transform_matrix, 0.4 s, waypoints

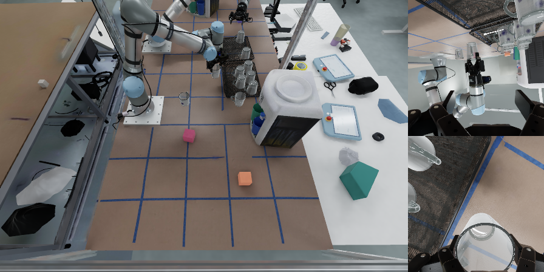R 502 -73 98, -1 0 -100, -88 -47 1, 73. L 669 296 217, -32 -92 -23, 93 -35 10, 87. Camera 432 -1123 1004, -2 48 -88, 100 0 -2
right matrix: 0.473 -0.881 -0.005 0.502 -0.881 -0.473 -0.003 -0.073 0.000 0.006 -1.000 0.098; gripper: 0.073
left matrix: 0.170 0.931 -0.324 0.669 0.185 -0.353 -0.917 0.296 -0.968 0.096 -0.232 0.217; gripper: 0.087

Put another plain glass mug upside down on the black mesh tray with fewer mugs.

right matrix: 0.473 -0.881 -0.001 0.502 -0.881 -0.473 -0.002 -0.072 0.001 0.002 -1.000 0.132; gripper: 0.033
left matrix: 0.360 0.873 -0.330 0.659 -0.127 -0.305 -0.944 0.280 -0.924 0.382 0.001 0.236; gripper: 0.088
